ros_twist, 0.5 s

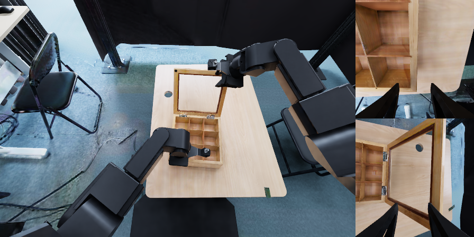R 643 -116 293, 36 40 -84, 92 -2 39, 44. L 398 30 113, 1 3 -100, -100 7 -1, 45. Base. Camera 219 27 735, 50 1 -87, 1 -100 -1

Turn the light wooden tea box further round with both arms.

right_twist: {linear: {x: -0.107, y: -0.024, z: -0.022}, angular: {x: -0.41, y: -0.23, z: 0.50}}
right_gripper: {position: 0.046}
left_twist: {linear: {x: 0.000, y: -0.001, z: 0.001}, angular: {x: 0.00, y: 0.00, z: 0.00}}
left_gripper: {position: 0.046}
cmd_vel: {linear: {x: 0.000, y: 0.000}, angular: {z: 0.000}}
